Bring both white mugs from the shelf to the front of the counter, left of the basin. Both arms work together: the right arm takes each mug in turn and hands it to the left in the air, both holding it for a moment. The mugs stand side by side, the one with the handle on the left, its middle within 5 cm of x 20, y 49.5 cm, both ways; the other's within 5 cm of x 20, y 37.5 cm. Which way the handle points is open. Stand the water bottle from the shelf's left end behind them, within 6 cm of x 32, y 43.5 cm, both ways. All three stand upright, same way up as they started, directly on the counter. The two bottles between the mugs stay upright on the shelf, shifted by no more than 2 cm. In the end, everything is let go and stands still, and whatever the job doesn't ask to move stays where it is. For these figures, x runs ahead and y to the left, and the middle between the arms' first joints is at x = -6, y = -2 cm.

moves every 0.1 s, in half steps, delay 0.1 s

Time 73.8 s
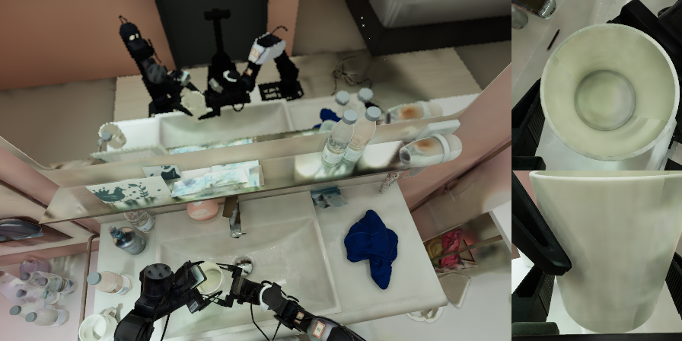C562 R462718278404491526526499597078 L468712279563565543557500418080

L500498500500500498460
L500498500500500498460
L500498500500500498460
hold
hold
hold
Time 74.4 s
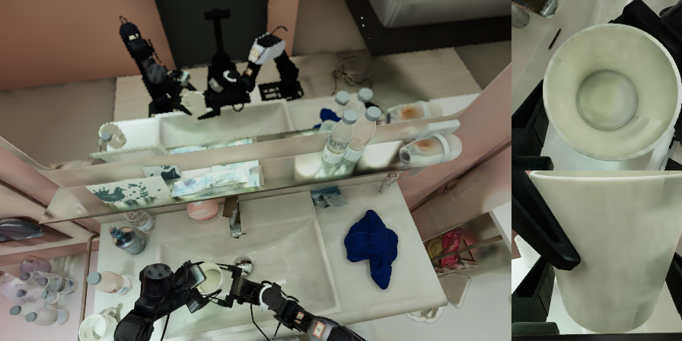C562 R462718278404491526526499597078 L468712279563565543557500418080

hold
hold
hold
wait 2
R500500500502500500524
R500500500502500500524
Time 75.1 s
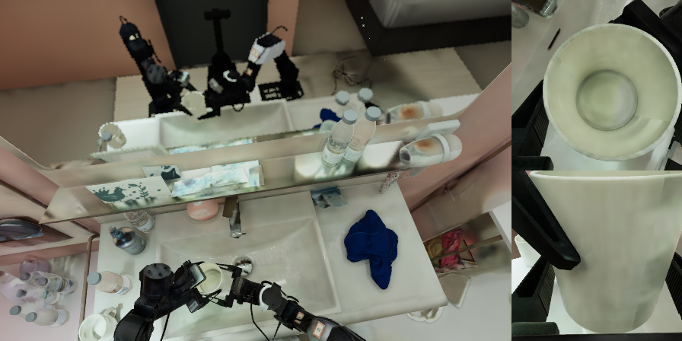C562 R462718278404491526526499596081 L468712279563565543557499418080

R500502500500500500520
R498512500 L500494502
R498512500 L500492500
R498510500 L500494502
R498508500 L500494500
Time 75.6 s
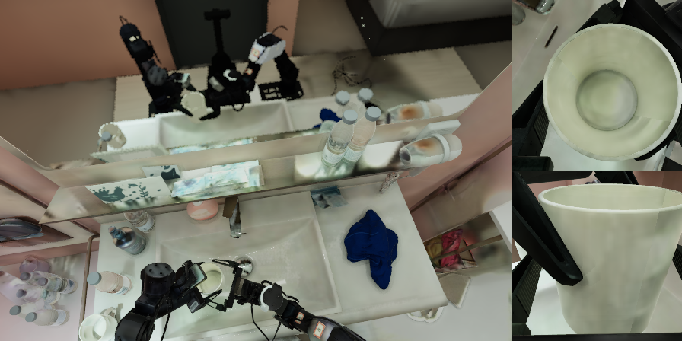C562 R463717277404489526526498596101 L468713279563565542557498418080

R506506499
R515504496
R523502495 L478500501
R529492494 L456500500
R535488494 L436506498500492502490
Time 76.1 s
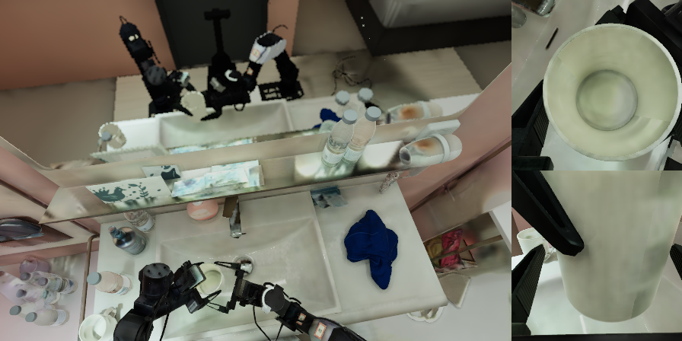C562 R465719276404491525525499597101 L465713278563565542556499417080

R537488497 L430510495500488500490
R537488497502504502500 L434518484500482500490
R537488497 L436526478498474500490
R537490497500504500500 L439532470498472500490
R538488499 L439534470498470500490
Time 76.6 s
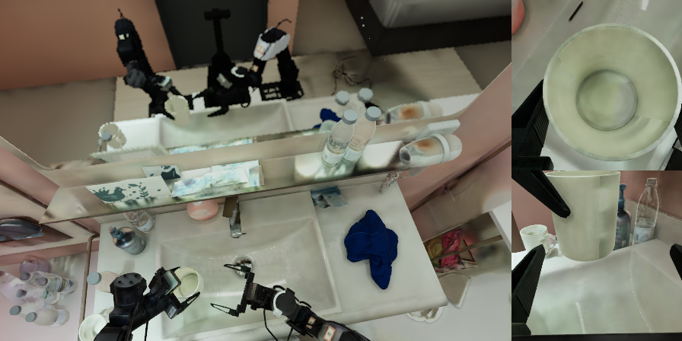C562 R472719274404492527527499596101 L449716275555564553569500428080

R538486501500504500500 L439536470498468500490
R538488501 L441536470498470500490
R538488503502506500500 L441534470498470500490
R538488503500508500500 L441534470498468500490
R538486503500508500500 L441534470498468500490
